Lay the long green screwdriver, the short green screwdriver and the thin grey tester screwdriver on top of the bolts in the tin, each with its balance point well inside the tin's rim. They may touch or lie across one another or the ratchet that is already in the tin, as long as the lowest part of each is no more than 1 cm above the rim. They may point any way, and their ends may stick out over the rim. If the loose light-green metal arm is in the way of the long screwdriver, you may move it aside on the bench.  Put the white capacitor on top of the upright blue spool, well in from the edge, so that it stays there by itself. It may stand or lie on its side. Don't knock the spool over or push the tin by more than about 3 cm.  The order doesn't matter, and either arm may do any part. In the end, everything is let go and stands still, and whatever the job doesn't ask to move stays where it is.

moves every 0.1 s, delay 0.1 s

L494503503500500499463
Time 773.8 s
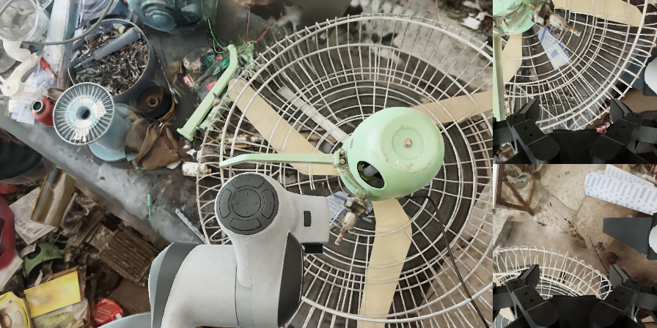C575 R632710259501600501496501400085e627627139 L480712262502600499498499400085e475628144

L487506507500500498463
L472513515500501496465
L457520522500501494475
L439528530500502492484
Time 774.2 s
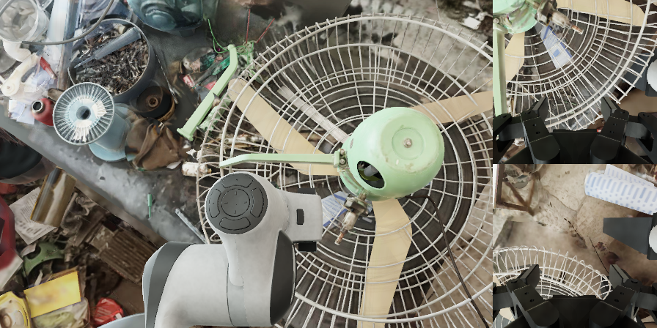C575 R632710259501600501496501400085e627627139 L477713263505600500498500400060e474627146

L427534536499502491493
L419537541498502490500
L417539545498502490500
L418542548497503490500
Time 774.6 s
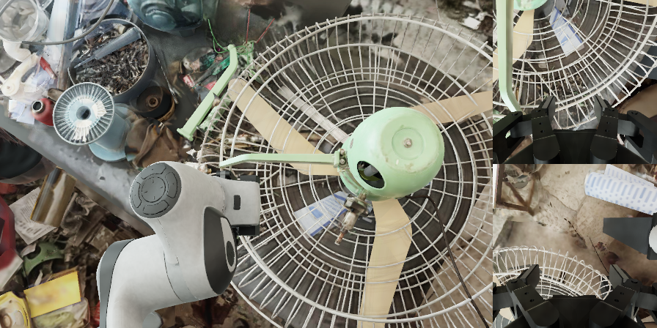C575 R632710259501600501496501400085e627627139 L458721271515599502498503400048e471623158

L420544550497503489500
L422549552497503489500
L423553554497504489500
L428561555497505489500
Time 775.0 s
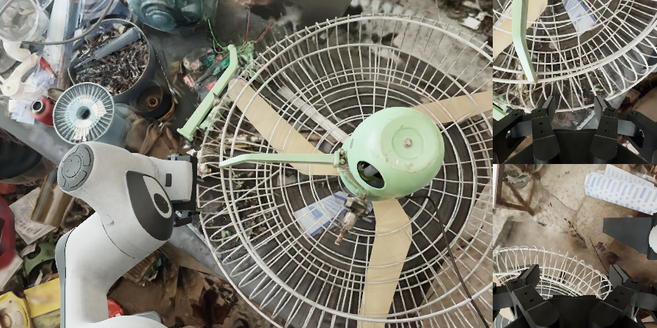C575 R632710259501600501496501400085e627627139 L436731283527596503498504400048e467620184

L434567554496506489500
L447573551495508489500
L458576549495509488500
L473571543495509489500
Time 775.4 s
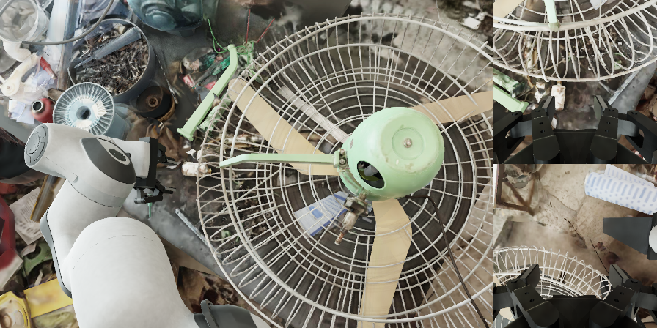C575 R632710259501600501496501400085e627627139 L418747296537593501495503400048e462628215

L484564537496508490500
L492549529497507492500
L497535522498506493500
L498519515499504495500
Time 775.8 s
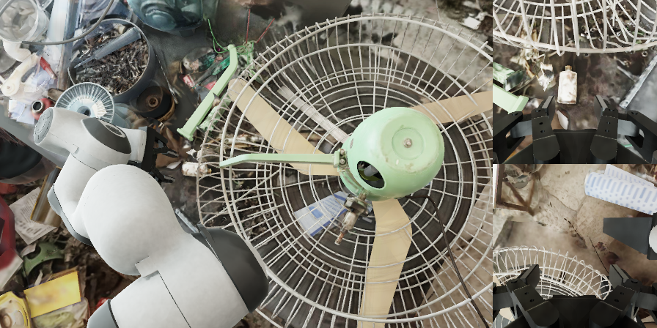C575 R632710259501600501496501400085e627627139 L414765305543590494488499401048e456643235

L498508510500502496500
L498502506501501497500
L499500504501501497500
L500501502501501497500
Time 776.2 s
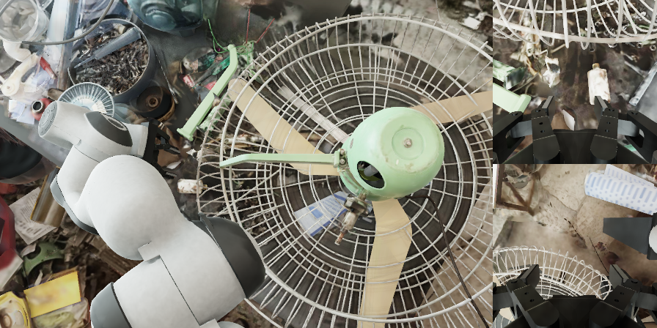C575 R632710259501600501496501400085e627627139 L413768307544590493487499401048e455647239

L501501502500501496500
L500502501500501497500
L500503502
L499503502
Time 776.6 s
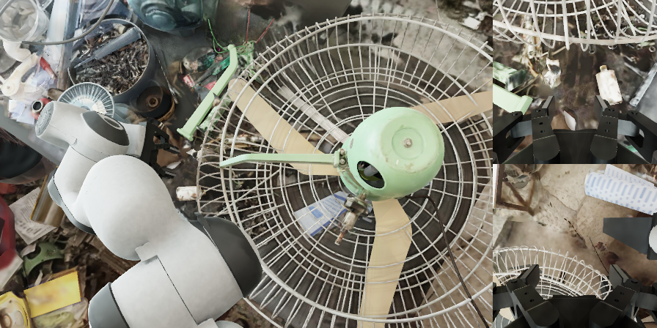C575 R632710259501600501496501400085e627627139 L413768308546588493486500401048e454647239

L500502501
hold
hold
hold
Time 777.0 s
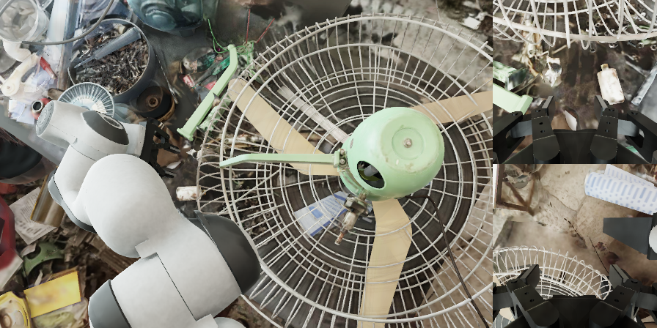C575 R632710259501600501496501400085e627627139 L413769308547588493485500401048e453648239

hold
L502500492500497502500
L503502485501495503500
L506505470501490507500
L509507456501486511500
L514508451501484512500
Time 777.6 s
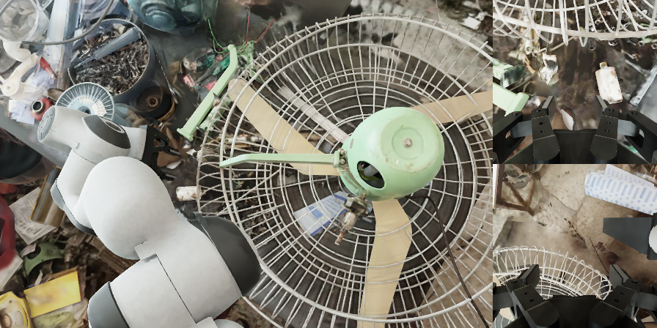C575 R632710259501600501496501400085e627627139 L412770307546589494487500401048e454648239

L520508451500484511500
L522511463500488508500
L521515473500492506500
L517516483500494505500
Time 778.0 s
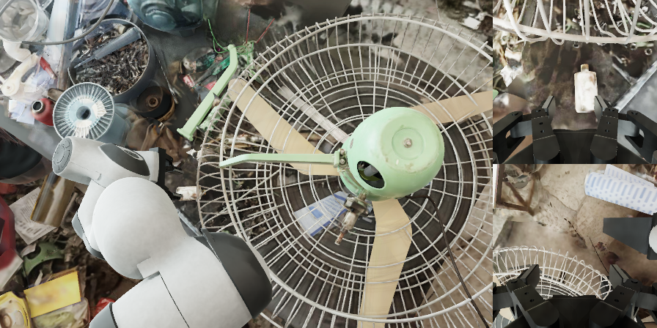C575 R632710259501600501496501400085e627627139 L415775295538593500500499400048e458641233

L513515489500496504500
L510512493500497503500
L508510495500498503500
L505509496500498503500
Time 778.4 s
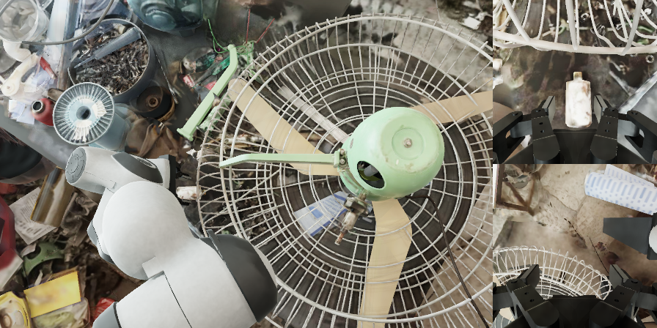C575 R632710259501600501496501400085e627627139 L419779293537593500503499400048e459640233

L504509496500498503500
L503508496500499503500
L502507495500499503500
L502505495500499503500
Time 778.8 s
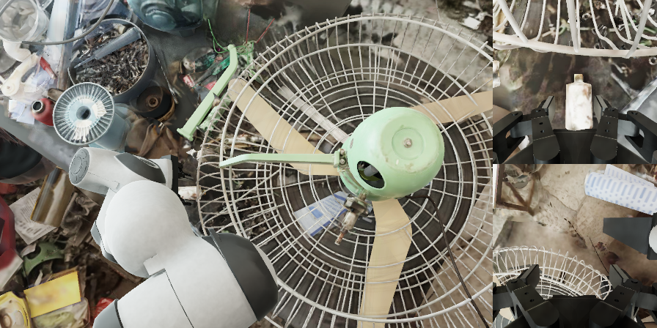C575 R632710259501600501496501400085e627627139 L419781293537593501503499400048e459640233

L502504495500499503500
L502504496500499503500
L502504496500499503500
L502503496
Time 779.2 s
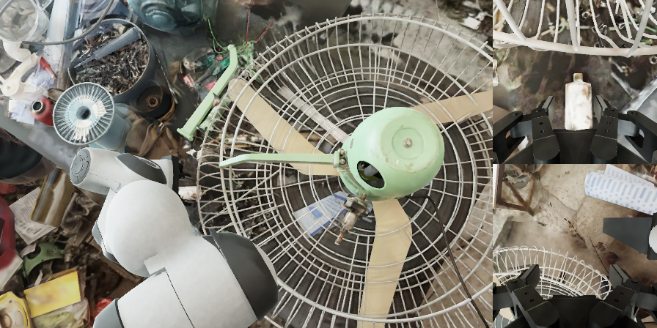C575 R632710259501600501496501400085e627627139 L419781293536593501503499400048e459640233

L503501497
L502499498
L501498499
L500496500
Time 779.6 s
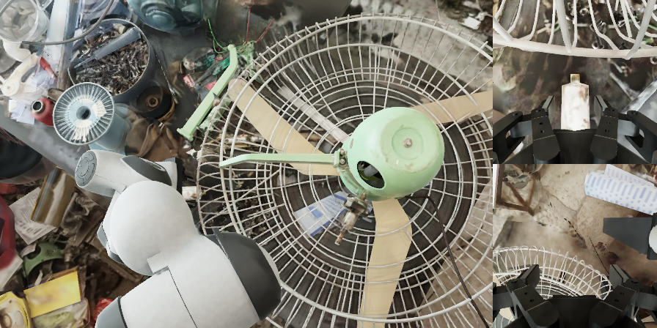C575 R632710259501600501496501400085e627627139 L420783292534594500503499400048e460640234

L500496500
L500496500
L500498499
hold
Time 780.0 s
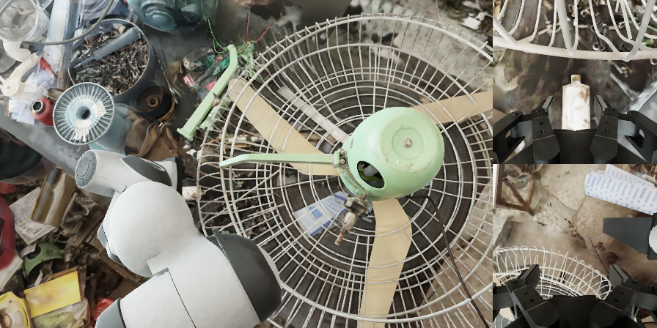C575 R632710259501600501496501400085e627627139 L420782292534594501504500400048e460640233

hold
hold
L499500499500500500460
L499500500500500500460
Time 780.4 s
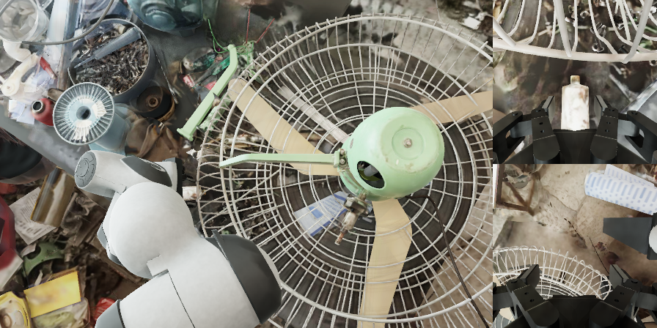C575 R632710259501600501496501400085e627627139 L420782292534594501504500400047e460640233

L499500500500500500460
L499500500500500500463
L499500500500500500469
L500500500500500500469
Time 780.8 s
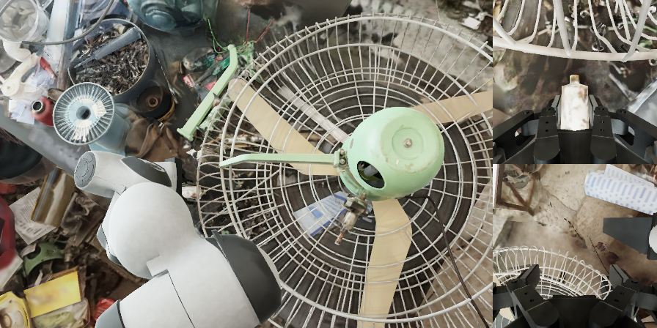C575 R632710259501600501496501400085e627627139 L420782292534594501504500400031e460640233

L500500500500500500469
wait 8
L498496500
L496491500
L493482501
L490473501
L481461505500497500490
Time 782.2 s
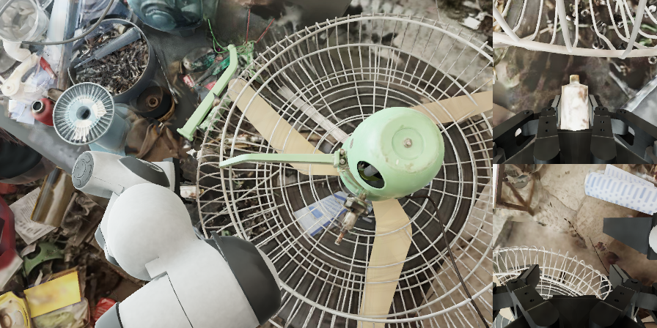C575 R632710259501600501496501400085e627627139 L419781292534594502505500400031e460639232

L474451510500493499490
L464440519500487499490
L457432526499482499490
L456425530499479499490
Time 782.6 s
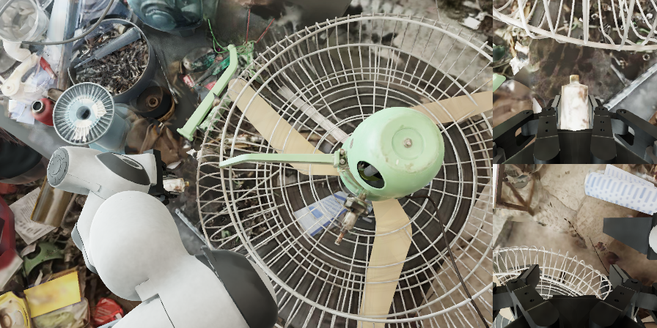C575 R632710259501600501496501400085e627627139 L411767295533594506514502401031e460635227

L457422532499477499490
L458423536499475499490
L458426538498474499490
L451438545497473499490
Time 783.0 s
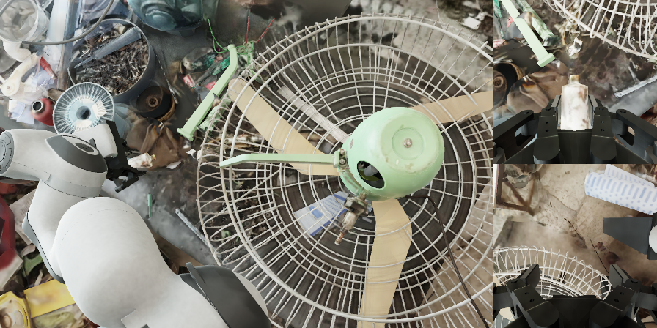C575 R632710259501600501496501400085e627627139 L400747304531594515535503406031e459632222

L444449550497472499490
L440469553496473498490
L438486556496474498490
L444504553496479498490
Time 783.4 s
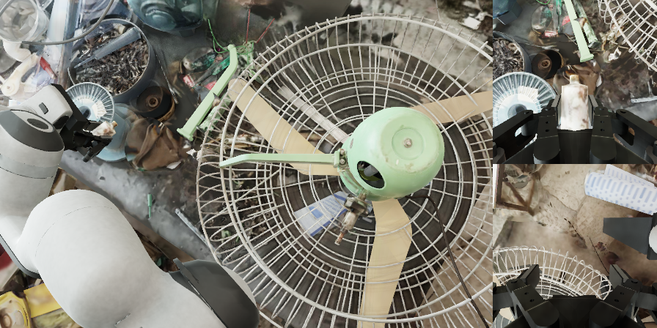C575 R632710259501600501496501400085e627627139 L384726317525594525564504423031e455635224

L451515549496483498490
L462523541496488498490
L470526534497491498490
L480526525498495498490
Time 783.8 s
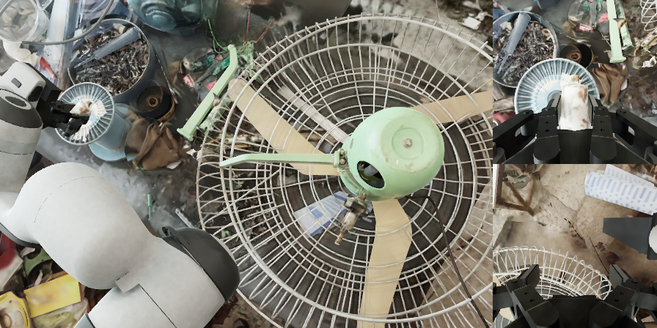C575 R632710259501600501496501400085e627627139 L371728328520594528577502436031e448645234

L488524518499498498490
L493519512
L496515510
L497511509
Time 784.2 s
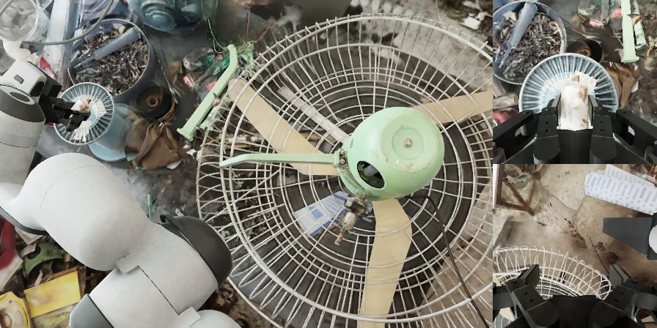C575 R632710259501600501496501400085e627627139 L368735332520594527579500439031e445652238

L497509508
L496506508
L496505508
L496504508
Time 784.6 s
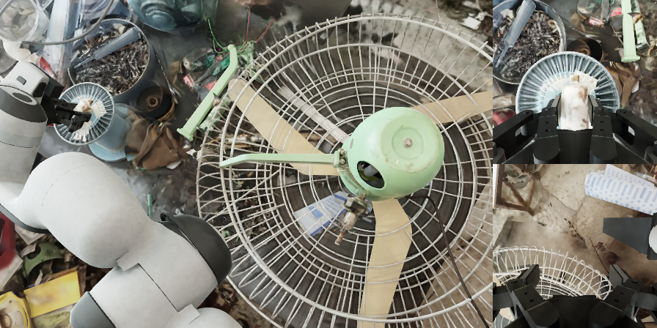C575 R632710259501600501496501400085e627627139 L368736332521594526579499439031e445653239

L496504509
L496504509
L496504509
L496504507
L497503505
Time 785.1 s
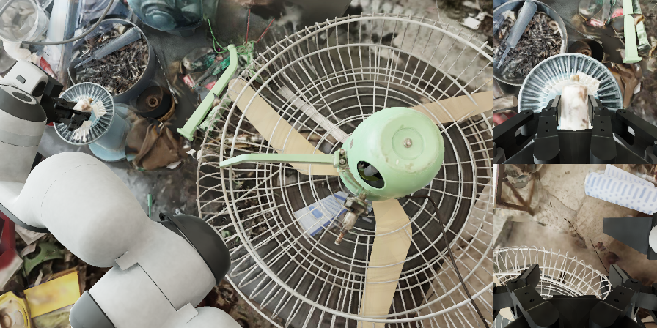C575 R632710259501600501496501400085e627627139 L367737333521594527579500439031e444654239

L499501502
hold
L502499499
L503499499
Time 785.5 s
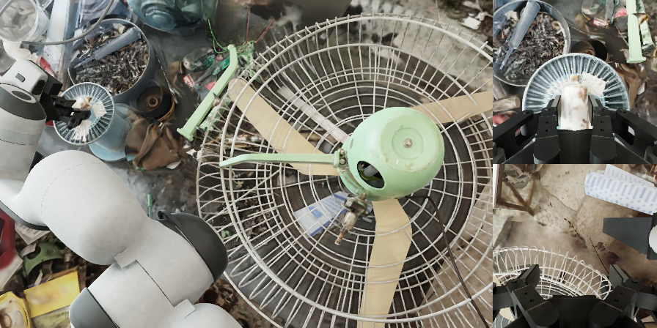C575 R632710259501600501496501400085e627627139 L366738334521594527579500439031e443655240

L502499498
L502499498
L501499498
L501499499
L501499499
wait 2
L501499499500499500517
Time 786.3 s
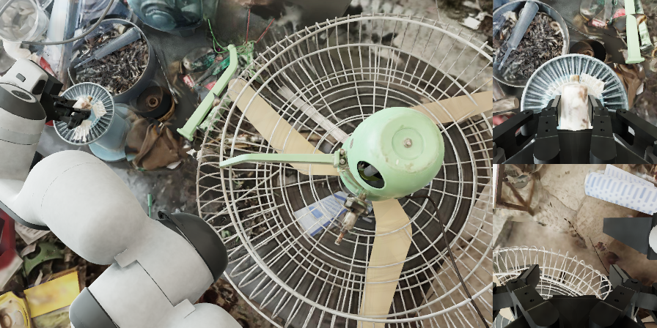C575 R632710259501600501496501400085e627627139 L367738334521594527579500439031e443655240

L501499499500499500517
L501499499500500500517
L501499499500500500511
hold
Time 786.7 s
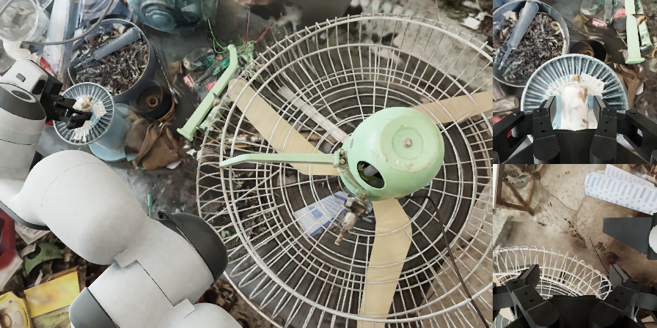C575 R632710259501600501496501400085e627627139 L367738334521594527579500439047e443655240

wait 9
L499494497
L498488495
L496478491
L494471487500499500500
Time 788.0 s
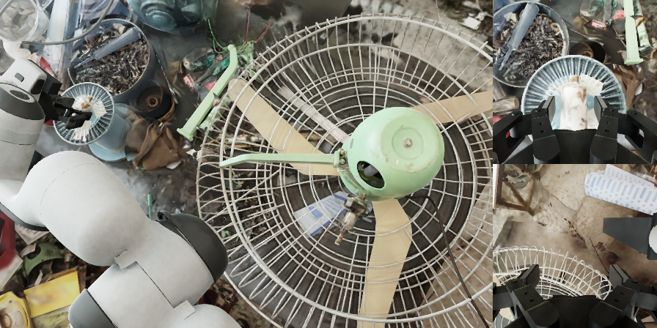C575 R632710259501600501496501400085e627627139 L367736334521594527579500439048e443655240

L499473471500494501500
L506479458500489501500
L519495440501483501500
L521502450502485501500
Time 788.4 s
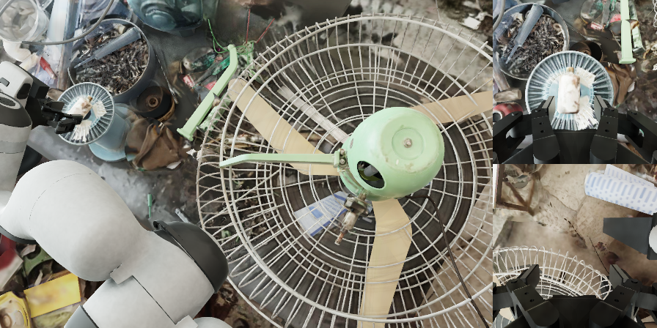C575 R632710259501600501496501400085e627627139 L366728327520593529583500444048e446648235

L532513440503482501500
L539528434503478501500
L544542426503474501500
L548557427503473500500
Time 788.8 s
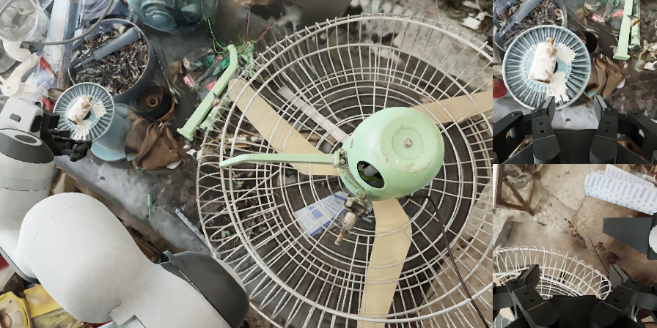C575 R632710259501600501496501400085e627627139 L372732312513593535592501461048e454635224

L549565432504473499500
L543569443504475499500
L537570453503477500500
L527561464502482501500
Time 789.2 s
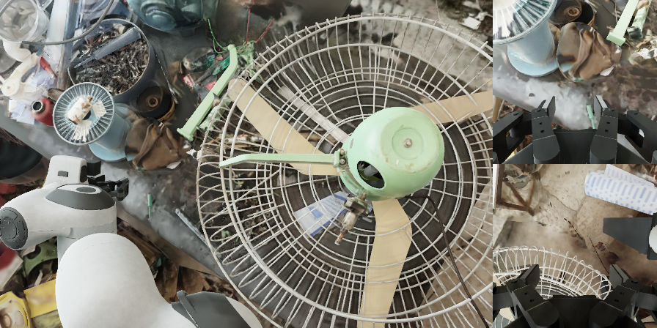C575 R632710259501600501496501400085e627627139 L384750295507592540599499485048e459628215

L518553472501485502500
L507540481500489503500
L499531487499492504500
L492519493499496504500
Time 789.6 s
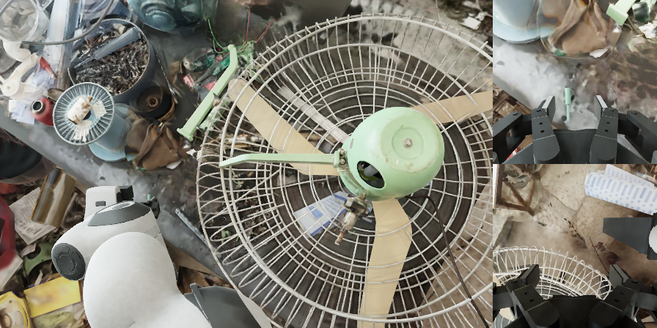C575 R632710259501600501496501400085e627627139 L395768284502590543600496504048e460629217

L489511497499498504500
L487505500499500504500
L487503501500500504500
L487503501500500504500
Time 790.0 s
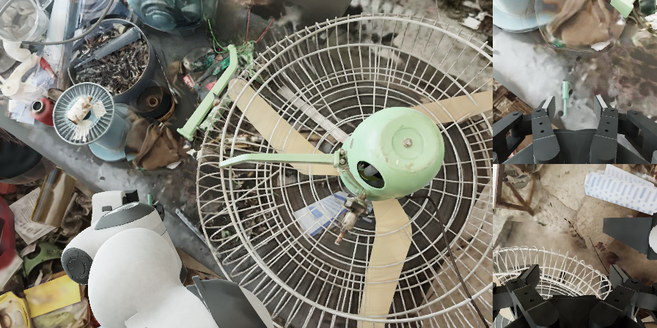C575 R632710259501600501496501400085e627627139 L396771282501591542600496507048e460630219

L488503502499501504500
L489503502499501504500
L492503503
L494502503
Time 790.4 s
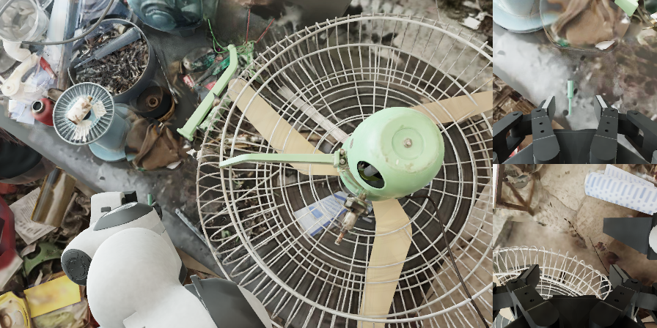C575 R632710259501600501496501400085e627627139 L394771282498591542600499506048e460630219

L497502502
L499501501
hold
hold
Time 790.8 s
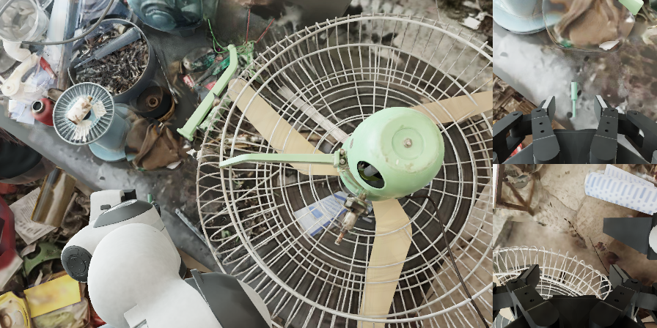C575 R632710259501600501496501400085e627627139 L393772283497591542600500506048e459631221

hold
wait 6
L500505503500500499476
L500512507500500499476
L499520510500501500478
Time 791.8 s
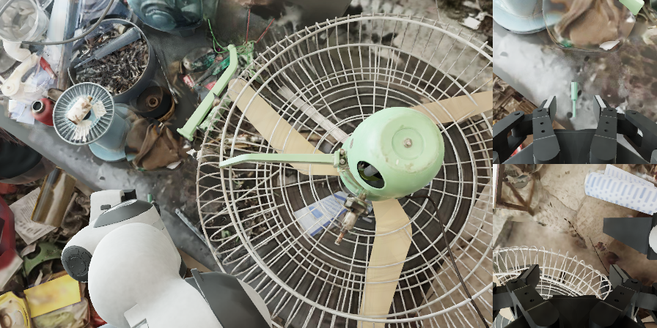C575 R632710259501600501496501400085e627627139 L393772283497591542600500506041e459632221

L498527513500501500487
L497529513
L496528512
L495523511
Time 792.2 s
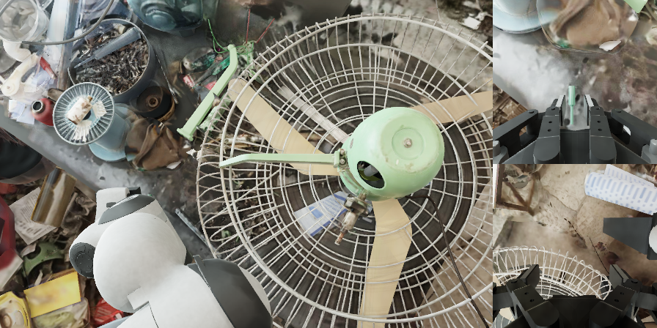C575 R632710259501600501496501400085e627627139 L394776285497590543600500506023e458634225

L495518510
L495514508
L496511507
L497508506
